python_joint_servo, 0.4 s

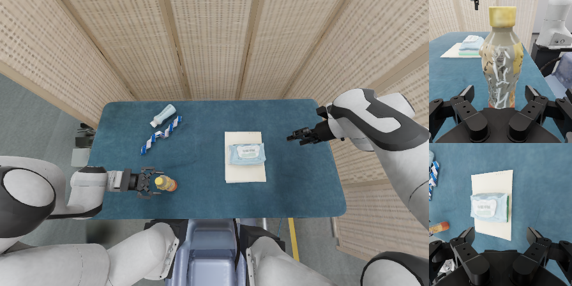R joints -15 4 -3 -126 30 113 -86, 485 -307 225, -6 50 -87, 10 -86 -50, 85. L joints 37 13 10 -156 -49 103 127, 249 275 101, 11 -92 -38, -99 -12 0, 85. Camera 199 10 870, 34 5 -94, 12 -99 0
right.servo_j([-0.266, 0.062, -0.051, -2.202, 0.516, 1.970, -1.496])
right.gripper.move(0.085)
left.servo_j([0.638, 0.224, 0.167, -2.716, -0.852, 1.797, 2.217])
left.gripper.move(0.085)

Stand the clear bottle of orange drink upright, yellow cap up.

left.servo_j([0.684, 0.107, 0.230, -2.679, -0.725, 1.675, 2.123])
